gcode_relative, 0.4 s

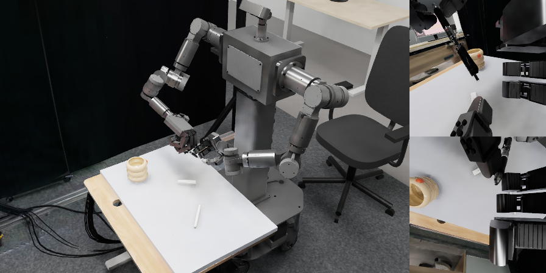R 387 -60 232, 21 -10 -97, -20 -98 6, 8, tips -61 -81 124, -61 -98 123, -33 -102 108, -5 -90 64. L 274 -60 127, 80 -10 -60, -15 -99 -3, 29, tips -57 89 122, -59 121 118, -37 148 125, -11 105 33. Camera 1163 1305 1367, -46 -69 -56, -83 56 0

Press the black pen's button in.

T1 G91 G1 X0.0 Y0.0 Z0.0 A0.0 B0.0 C0.0 S6.5
T2 G91 G1 X5.5 Y-31.2 Z0.2 A0.0 B0.0 C0.0 S30.6
